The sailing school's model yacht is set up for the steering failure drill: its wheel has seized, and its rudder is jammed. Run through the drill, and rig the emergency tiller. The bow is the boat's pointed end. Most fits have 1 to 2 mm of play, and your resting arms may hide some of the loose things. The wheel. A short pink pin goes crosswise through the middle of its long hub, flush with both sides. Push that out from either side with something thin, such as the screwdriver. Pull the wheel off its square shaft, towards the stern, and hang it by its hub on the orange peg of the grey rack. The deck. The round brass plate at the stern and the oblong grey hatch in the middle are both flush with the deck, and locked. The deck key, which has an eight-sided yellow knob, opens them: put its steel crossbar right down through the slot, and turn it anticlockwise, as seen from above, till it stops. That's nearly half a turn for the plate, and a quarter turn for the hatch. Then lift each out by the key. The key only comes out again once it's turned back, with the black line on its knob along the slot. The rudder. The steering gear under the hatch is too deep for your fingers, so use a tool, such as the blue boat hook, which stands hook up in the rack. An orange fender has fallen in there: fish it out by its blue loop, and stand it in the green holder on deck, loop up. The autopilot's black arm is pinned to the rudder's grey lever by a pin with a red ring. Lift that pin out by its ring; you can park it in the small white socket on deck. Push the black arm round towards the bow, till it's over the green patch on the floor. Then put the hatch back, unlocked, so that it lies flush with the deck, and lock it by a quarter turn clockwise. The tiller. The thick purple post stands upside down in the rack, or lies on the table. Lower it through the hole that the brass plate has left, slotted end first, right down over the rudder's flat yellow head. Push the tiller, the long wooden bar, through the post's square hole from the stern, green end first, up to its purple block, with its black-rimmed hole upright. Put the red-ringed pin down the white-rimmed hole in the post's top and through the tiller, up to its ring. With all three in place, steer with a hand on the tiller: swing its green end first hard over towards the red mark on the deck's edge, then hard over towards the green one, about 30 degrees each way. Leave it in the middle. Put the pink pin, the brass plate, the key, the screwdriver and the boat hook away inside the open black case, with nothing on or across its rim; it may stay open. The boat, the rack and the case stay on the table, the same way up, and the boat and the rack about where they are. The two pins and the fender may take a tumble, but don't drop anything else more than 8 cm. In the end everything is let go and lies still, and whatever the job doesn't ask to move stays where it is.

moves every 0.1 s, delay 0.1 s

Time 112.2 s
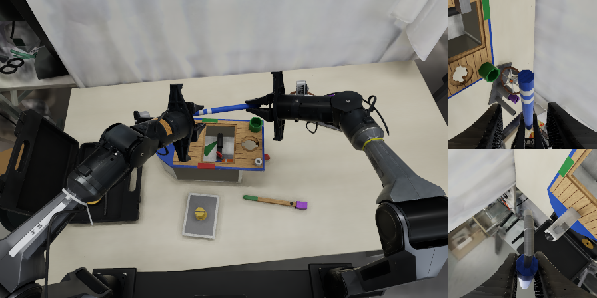C563 R514646354416541535507573432013 L485638340547561564494430571036

R498510500497501501490
R499511500497501501490
R499510500497500501490
R499509499497500501490
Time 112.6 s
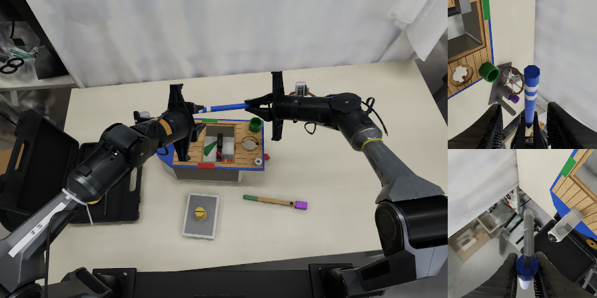C563 R514646355416540536505573432013 L485638340547561564494430571036

R499508499
R499505499
R499503500
hold
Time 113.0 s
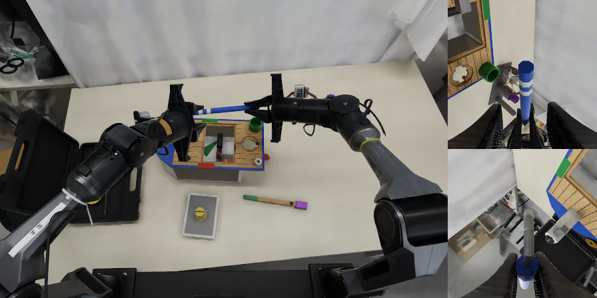C563 R514648355416541536505571430013 L485638340547561564494430571036

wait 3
L501502503
L503504505
L508509511
L511513516
